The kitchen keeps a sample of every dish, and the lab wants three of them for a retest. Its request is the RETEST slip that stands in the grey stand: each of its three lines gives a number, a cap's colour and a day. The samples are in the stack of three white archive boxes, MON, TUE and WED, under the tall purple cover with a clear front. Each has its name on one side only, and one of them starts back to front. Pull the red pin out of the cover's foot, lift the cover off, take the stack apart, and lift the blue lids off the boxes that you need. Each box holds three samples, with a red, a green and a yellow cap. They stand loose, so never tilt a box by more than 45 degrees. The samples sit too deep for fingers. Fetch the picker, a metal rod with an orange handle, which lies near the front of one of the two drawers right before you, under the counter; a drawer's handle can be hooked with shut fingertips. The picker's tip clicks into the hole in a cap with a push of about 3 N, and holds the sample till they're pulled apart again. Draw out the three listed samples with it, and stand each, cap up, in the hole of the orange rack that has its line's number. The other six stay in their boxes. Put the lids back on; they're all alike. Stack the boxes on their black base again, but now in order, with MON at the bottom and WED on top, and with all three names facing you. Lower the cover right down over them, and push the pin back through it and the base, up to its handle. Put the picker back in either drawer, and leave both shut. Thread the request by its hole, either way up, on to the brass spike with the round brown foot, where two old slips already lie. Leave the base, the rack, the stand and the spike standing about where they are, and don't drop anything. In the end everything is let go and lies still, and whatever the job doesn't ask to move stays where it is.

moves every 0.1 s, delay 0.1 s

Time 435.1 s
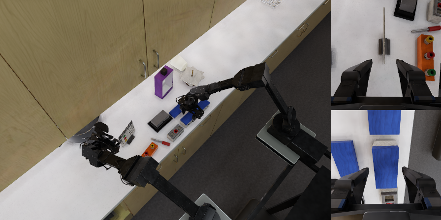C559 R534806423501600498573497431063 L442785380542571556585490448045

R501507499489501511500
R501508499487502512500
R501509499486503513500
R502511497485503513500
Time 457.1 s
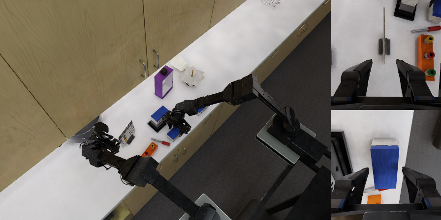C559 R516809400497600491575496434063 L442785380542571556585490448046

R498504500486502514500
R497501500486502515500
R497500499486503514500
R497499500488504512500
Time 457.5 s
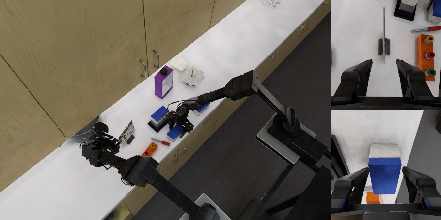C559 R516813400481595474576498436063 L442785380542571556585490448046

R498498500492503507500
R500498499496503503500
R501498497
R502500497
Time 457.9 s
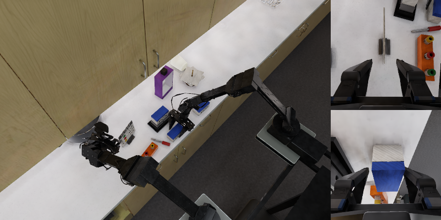C559 R515812401474591469574499433063 L442785380542571556585490448046

R502499497
R502499497
R500498498
R499498498
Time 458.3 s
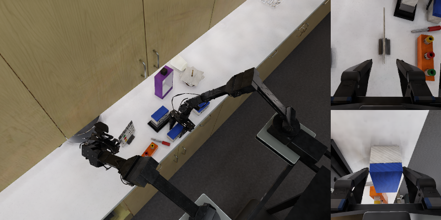C559 R516813401474591469574498433063 L442785380542571556585490448046

R499497499
R499497499
R498497499
R498498500
hold
hold
R499498500
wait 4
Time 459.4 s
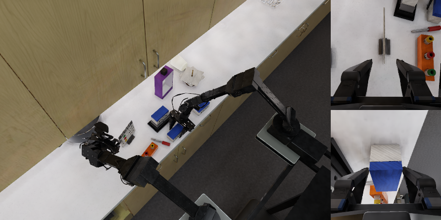C559 R515812400474591469574498433063 L442785380542571556585490448046

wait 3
R500501500500500500471
R500501500500500500471
R500501500500500500482
R500501500500500500490
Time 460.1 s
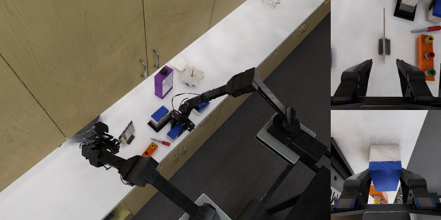C559 R515812400474591469574498433045 L442785380542571556585490448046

R500501500500500500490
R500501500500500500490
R500492500
R500484500
R495462503
R491445506
R481435515
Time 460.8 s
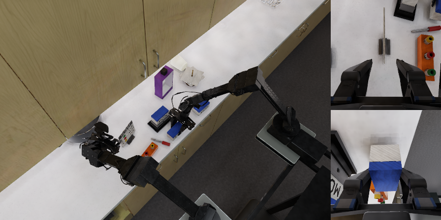C559 R515803401475591468574497433045 L442785380542571556585490448046

R472432524
R465440534
R461448541501502501490
R462468542501503500490
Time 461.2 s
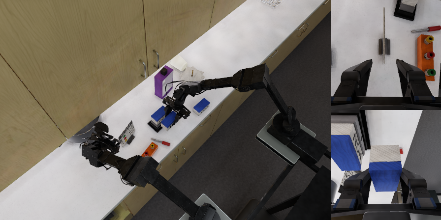C559 R503782409474591468575499434045 L442785380542571556585490448046

R464488540500503499490
R475505530
R485513520
R493511512
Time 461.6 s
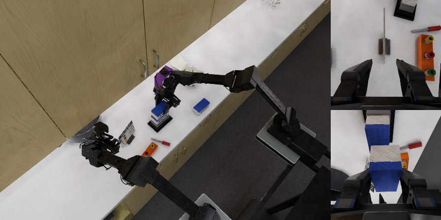C559 R494780418474591469574498433045 L442785380542571556585490448046

R496505508
R498501506
R499500506
R499501506
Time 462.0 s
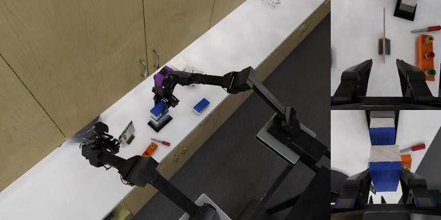C559 R493782419474591469574498433045 L442785380542571556585490448046

R499501506
R499501506
R499500504
hold
hold
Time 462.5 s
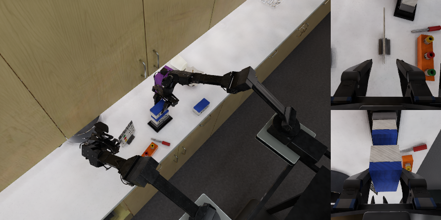C559 R493782420474591469573498432045 L442785380542571556585490448046

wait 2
R501504500
R502509501
R503513502499499499490
R505516502
R503511502
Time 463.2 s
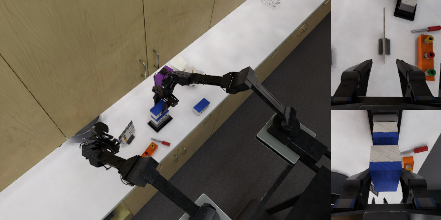C559 R494785421474591469573497432045 L442785380542571556585490448046

R502505500
R501502499
hold
R501501499
R501501499
hold
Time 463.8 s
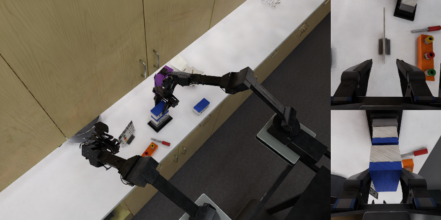C559 R494786421474591468573497432045 L442785380542571556585490448046

R501502499
R501502499
R501501500
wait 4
R500503500
R500505500
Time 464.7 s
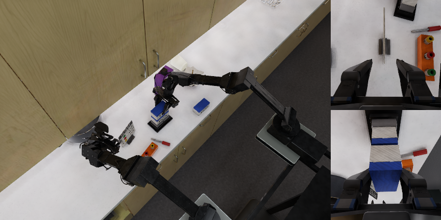C559 R494786421474591468573497432045 L442785380542571556585490448046

R500504500
R500503500
R500501499500500499520
R500500500500500499520
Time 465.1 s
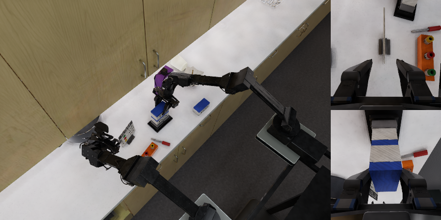C559 R494788421475591468573497432050 L442785380542571556585490448046

R499500500500500500514
hold
R500489502
R501481504
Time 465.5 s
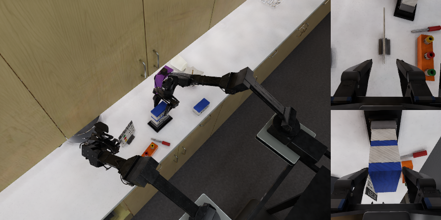C559 R494788421475591468574496432063 L442785380542571556585490448046

R510463513
R516443522
R533453536
R548476546
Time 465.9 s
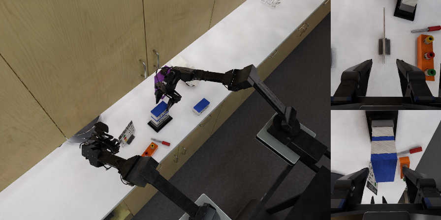C559 R500776426476591467574496433063 L442785380542571556585490448046

R561501542501501501500
R566511533
R567519518
R567522509501502501500
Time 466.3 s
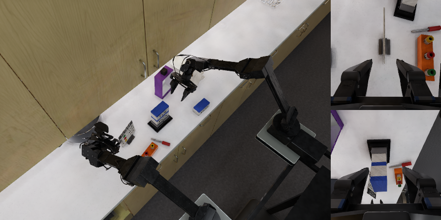C559 R523780439475591468574497432063 L442785380542571556585490448046

R567526505
R568527505
R560528505
R550529504
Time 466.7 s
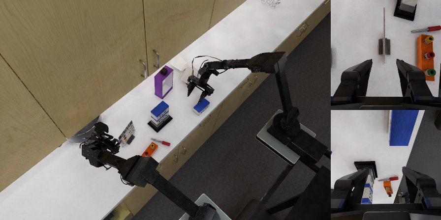C559 R545791442474591469573498432063 L442785380542571556585490448046

R529527500
R515525497
R507519494
R506513494
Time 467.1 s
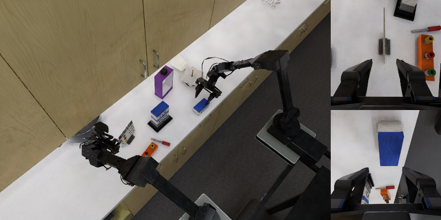C559 R552797443472591470572500431063 L442785380542571556585490448046

R505507494
R505506494
R505506494
R505506494
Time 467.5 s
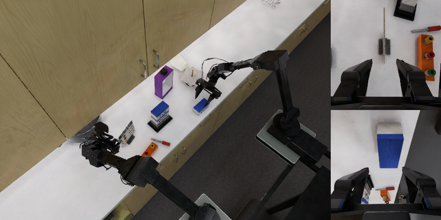C559 R552798443472591470572499431063 L442785380542571556585490448046

R503505495
R502503496
R502502498
hold
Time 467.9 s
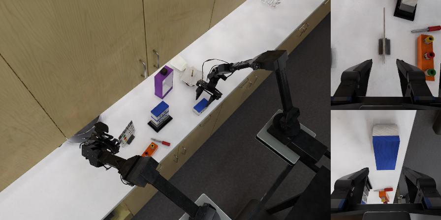C559 R553799442473591469573498431063 L442785380542571556585490448046

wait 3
R501506501500501501500
R503514503500502501500
R503523502
R503528503
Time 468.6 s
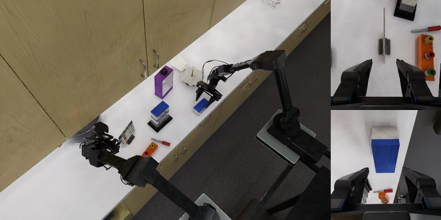C559 R554803441472591469572498431063 L442785380542571556585490448046

R501526503
R500523503
R498512505
R498504506
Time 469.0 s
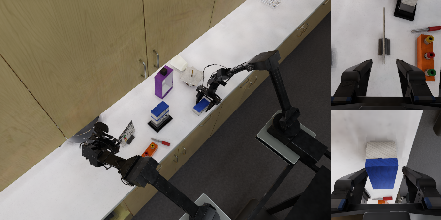C559 R555812441473591468572497431063 L442785380542571556585490448046

R498499506
R497498505
R497498505
R497498504
R498499504
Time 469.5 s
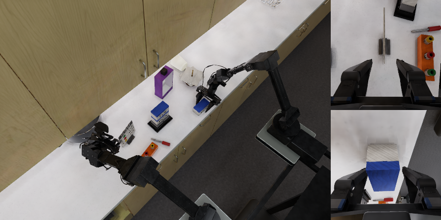C559 R554812441472591468572498430063 L442785380542571556585490448046

R499499502
hold
hold
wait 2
R500500500500501500471 L503502505
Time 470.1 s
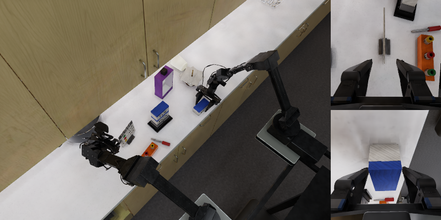C559 R554812442472591469572498430063 L442785380542571556585490448046

R501500500500501500471 L504505509
R500500501500501500482 L509511513
R500500499500500500490 L512516516
R500500499500500500490 L514518516
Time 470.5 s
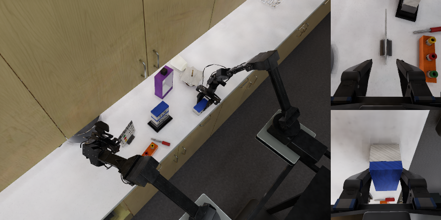C559 R554812442472591469571498430045 L443786383541571557585492449046

R500500499500500500490 L513518514
R500490500 L509513508
R500480500 L506510504
R489458496 L504508502
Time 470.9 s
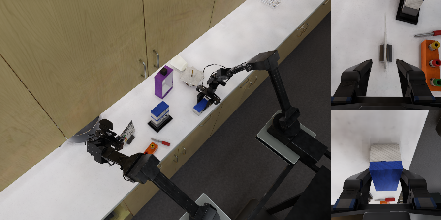C559 R554811442472591469571498430045 L445789386541571557585492448046

R477439493 L504508501
R464430487 L504508501
R455428483502496501490 L504507501
R449430480502495501490 L503505502
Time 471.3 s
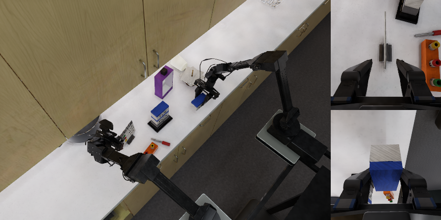C559 R545791440473591469569496428045 L445790386542571556585491448046

R446432479502496502490 L502503501
R439441477502496502490 L501501501
R434448475502496502490
R428464471502496502490
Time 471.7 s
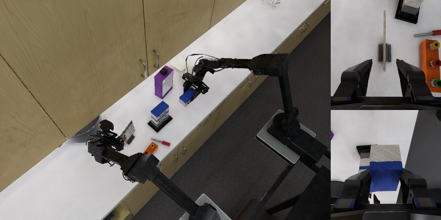C559 R525771433473591469571497429045 L446791386542571556585490448046

R426481469501496501490
R429492469500497501490
R433495471501497501490
R452501479501497501490
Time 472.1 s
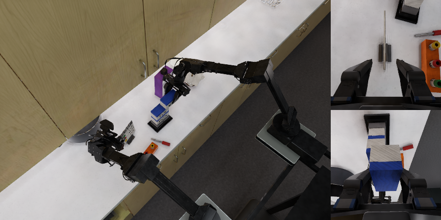C559 R501768424474591469572497431045 L446791386542571556585490448046

R470506485
R485504494
R492498498
R495494500
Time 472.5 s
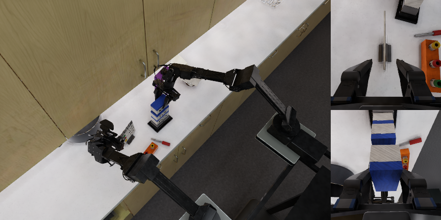C559 R494771421475592469573497432045 L446791386542571556585490448046

R496493499
R496494499
R497495498
R498497498
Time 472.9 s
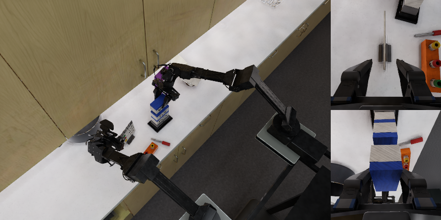C559 R494770421474592469573498432045 L446791386542571556585490448046

R498497498
R499498498
R500499498
hold
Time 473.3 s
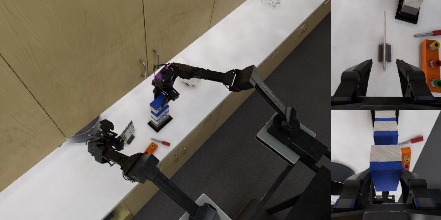C559 R493770421474592469573498432045 L446791386542571556585490448046

hold
hold
hold
hold
R501504502 L500501499500499500460
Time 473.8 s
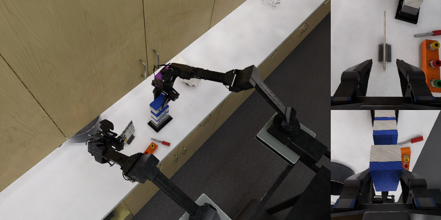C559 R493770420474592469574498432045 L446791386542571556585490448046

R501509501499499500490 L501500501500499500460
R502512502499499499490 L501500500500500500469
R503516502498499498490 L502500499500500500488
R502515503
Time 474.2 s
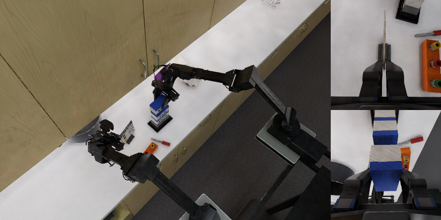C559 R493772420475591468574498433045 L446791386542571556585491449003

R502510504
R501505504
R500503504
R501504504 L500494500
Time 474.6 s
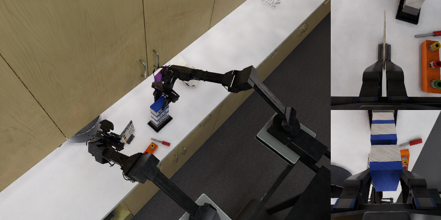C559 R494773420476591468575496434045 L446791386542571557586490449003

R501504504 L499487501
R500502505 L499483501
R500502504 L498478503
R500500503 L498482503
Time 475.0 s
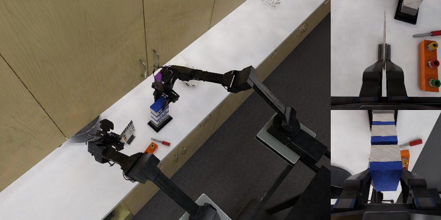C559 R494774421476591467575496433045 L446788386542571556585490449003

L498487503
L497491503
L497492503
L497492503
L497492503
L497492503
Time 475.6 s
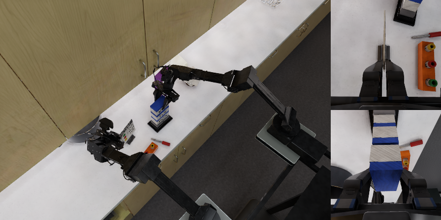C559 R494774421475591467574496433045 L446787386542571556585490449003

L498494503
L498496502
L499498501
hold
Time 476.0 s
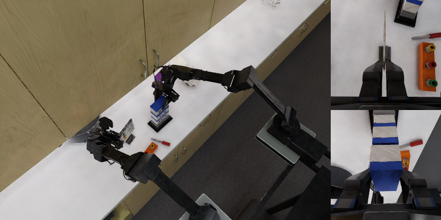C559 R494774421475591467574496433045 L446785386542571556585490449003

hold
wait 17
R500504499 L506499498500503500498
R499505497 L511496494500506500498
R499505498 L519495491500510500498
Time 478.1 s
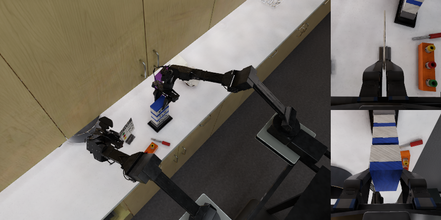C559 R494775421475591468574496433045 L447784386543571556584491447003

R500504497 L523495490501512501498
R500504497500500500520 L525494491501513500498
R499503497500499500520 L525493491500512500498
R499501498500499500514 L526492493500513500498
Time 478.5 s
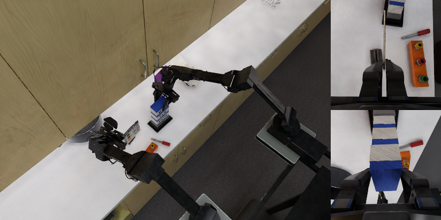C559 R494775421475591468574496433061 L454781383549571550576493435003

R499501498 L525492494500513500498
R502492501 L525491495500513500498
R505483505 L525490496500513500498
R514471517 L524489498501513500498
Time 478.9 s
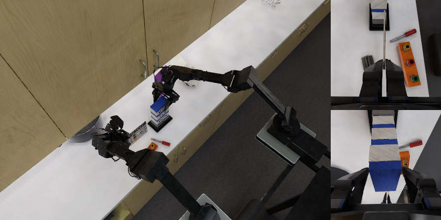C559 R495775420477591467575495434063 L462777382556571543565494425003

R522459529 L523489499500513500498
R532466538505499503476 L524491499500512500498
R539480540509498504476 L525491500500512500498
R534491523519491507486 L525492500500512500498
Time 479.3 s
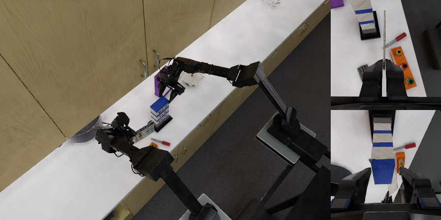C559 R504767430476592469577499436042 L469772383560571536554496416003

R528495506528485509500 L526494501500512499498
R521497490535477512500 L526496500500511499498
R517498480539471514500 L526497501500511500498
R516499477539466515500 L527499501500510500498
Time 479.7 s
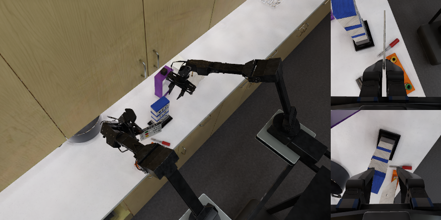C559 R513767430468595499588529463040 L477769384564571528543498410003

R517500478539463515500 L527500501500510499498
R515501481535464515500 L526502501499509499498
R512502481531464515500 L523502501499508499498
R509503484524470513500 L515502499499505499498
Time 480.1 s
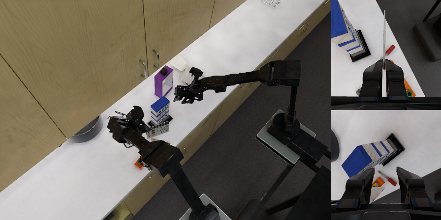C559 R517767422447583518584549522040 L485767385566572522534499406003

R507503486520477511500 L508503498499503499498
R505503487517482510500 L504504496
R504504486516482509500 L502505496
R503504484518479510500 L502504497
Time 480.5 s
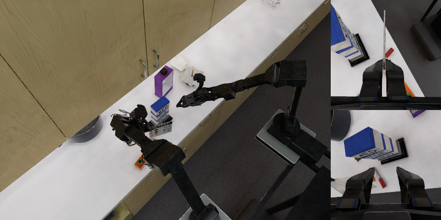C559 R519768417432571520568550553040 L487767385567572521532498405003

R503506482521476511500 L502504497
R502508476525470515500 L502504497
R502514471528466517500 L502504498
R500518467528464521500 L501503499
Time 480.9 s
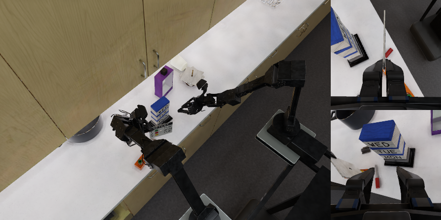C559 R518768410415552511535537586040 L488767385567571520531498405003

R499520467527463523500 L500503499
R499520468522466529500 L500503499
R500520468517469533500 L500502499
R499514476510477529500 L500502500
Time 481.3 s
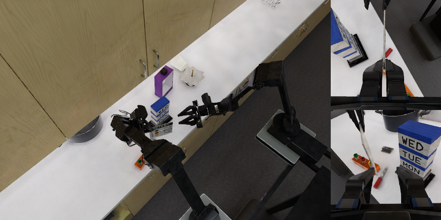C559 R517774397404521482484509598040 L488767385567571520531498405003

R500510482505484523500 L500502499
R501508490502491512500 L500502500
R503506496500496505500 L500502500
R503505501 L500502500
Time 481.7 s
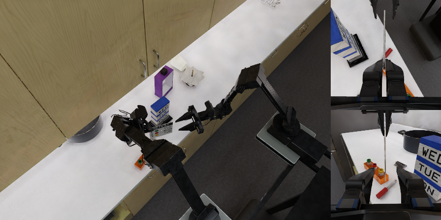C559 R516776392405502469469499595040 L488768385567571520531498405003

R503504502
R503504502
R503505502
R503504501
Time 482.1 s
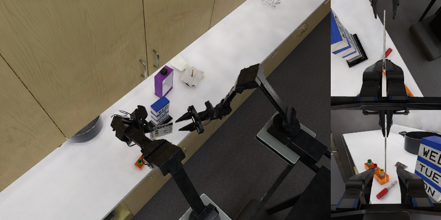C559 R516776392405502469469499595040 L488768385567571520531497405003

R502503501
R502502501
hold
hold
